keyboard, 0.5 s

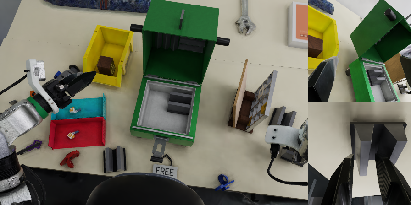R 386 648 129, 25 96 -10, 39 -1 92, 22. L -164 490 287, 65 17 74, 61 -70 -38, 75. Camera 683, 0 92 40, 100 0 0

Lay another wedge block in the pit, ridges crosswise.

R> x16
